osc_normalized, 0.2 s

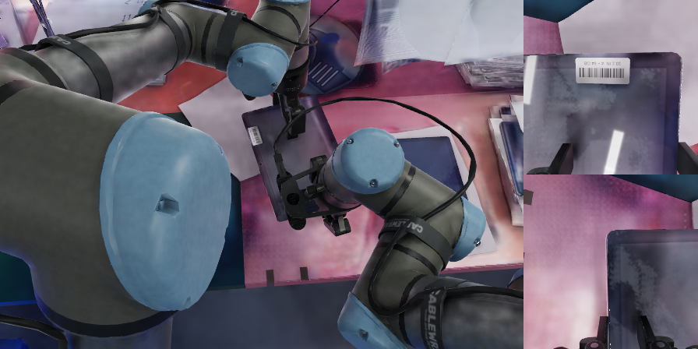R 351 -102 76, 26 7 -96, 92 27 27, 27. L 535 -47 70, -8 -2 -100, 96 27 -8, 85. Camera 19 11 826, 46 -1 -89, -2 -100 0

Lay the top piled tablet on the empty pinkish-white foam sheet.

[0.028, 0.015, 0.001, -0.001, 0.002, 0.022, 0.40, 0.025, 0.033, -0.003, 0.001, -0.001, 0.028, -0.93]
